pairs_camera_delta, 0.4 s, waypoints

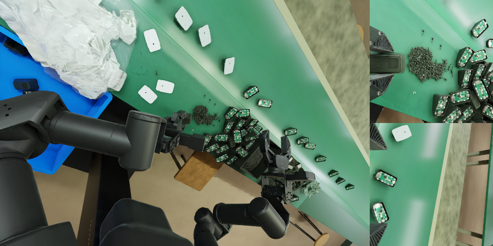R 369 26 730, 12 -95 29, 86 25 44, 108. L -5 -13 722, 30 -26 92, -16 93 32, 38. Camera 714, 35 36 -86

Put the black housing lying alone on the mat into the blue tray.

R: position x=-13 y=+8 z=+5 rotation rx=-0.7 ry=-0.7 rz=+0.5 grip=-40 | L: position x=-20 y=+2 z=-8 rotation rx=-0.9 ry=-1.0 rz=+2.6 grip=-38
